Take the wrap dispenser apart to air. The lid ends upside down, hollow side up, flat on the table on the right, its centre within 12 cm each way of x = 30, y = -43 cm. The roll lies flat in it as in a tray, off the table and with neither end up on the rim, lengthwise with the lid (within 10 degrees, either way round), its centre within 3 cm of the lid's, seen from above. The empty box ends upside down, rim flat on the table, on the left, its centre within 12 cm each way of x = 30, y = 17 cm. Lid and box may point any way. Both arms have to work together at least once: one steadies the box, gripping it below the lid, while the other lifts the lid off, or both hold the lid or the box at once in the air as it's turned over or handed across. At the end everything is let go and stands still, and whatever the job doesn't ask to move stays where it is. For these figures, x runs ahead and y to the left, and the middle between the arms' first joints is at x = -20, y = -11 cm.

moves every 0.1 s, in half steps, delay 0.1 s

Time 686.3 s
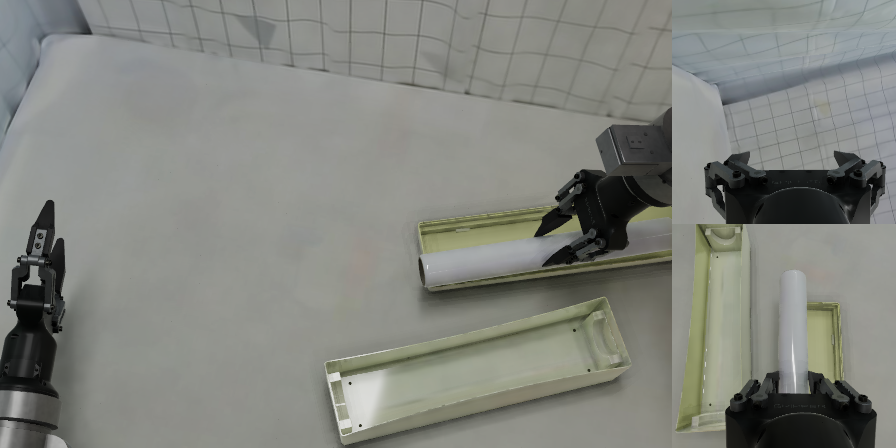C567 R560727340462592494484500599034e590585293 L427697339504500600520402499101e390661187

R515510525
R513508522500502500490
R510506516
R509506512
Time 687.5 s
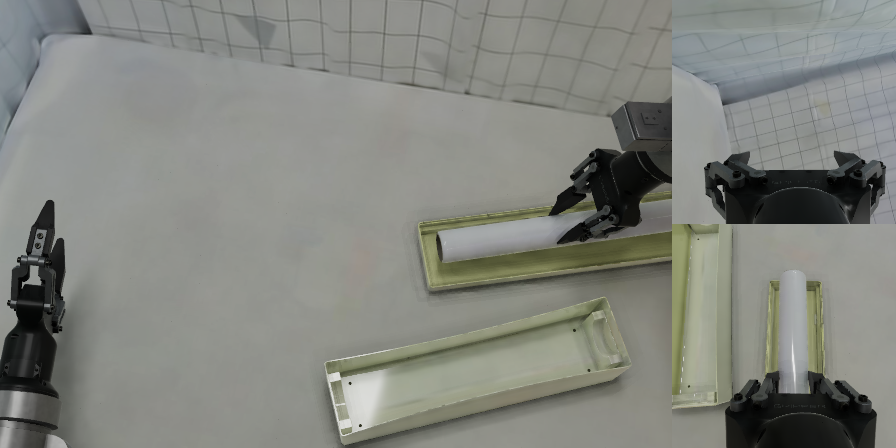C567 R565730347462592494485500599034e590592296 L427697339504500600520402499101e390661187

R500504500500502502490
R501510504
R503522504
R503526505
R501524504
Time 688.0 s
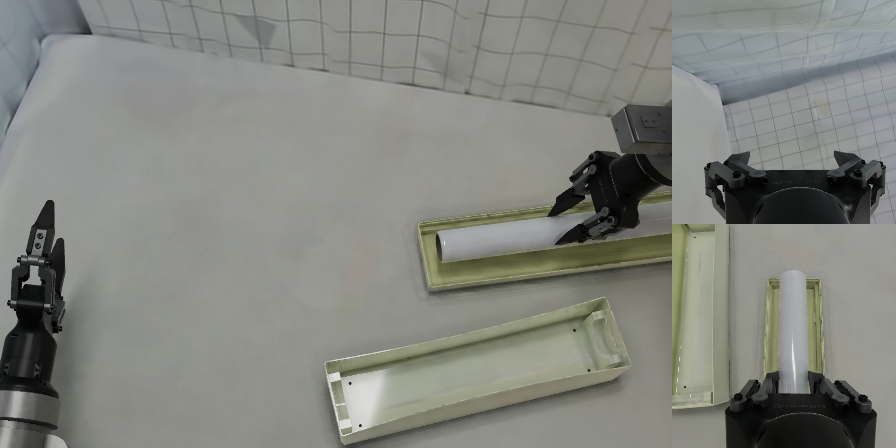C567 R565733348461592494486500599034e590594296 L427697339504500600520402499101e390661187

R499518504
R500516502
R500516502
R500514502
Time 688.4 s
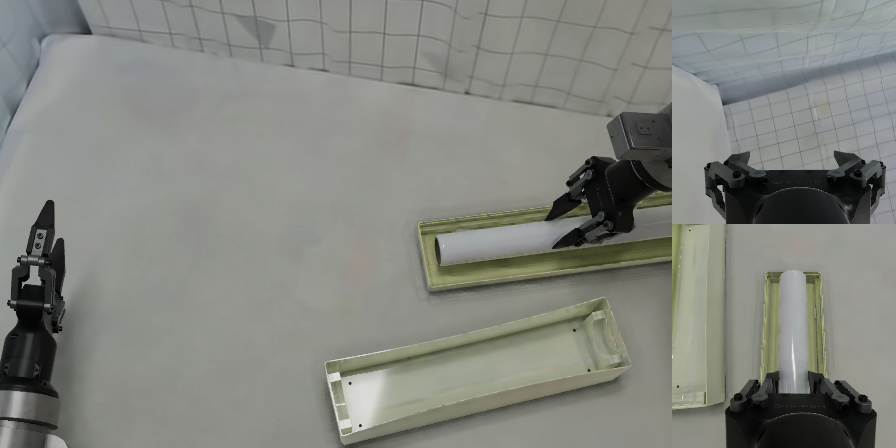C567 R565737348461592494486500599034e590597297 L427697339504500600520402499101e390661187

R498512502
R500510502
R500508500
R500506500
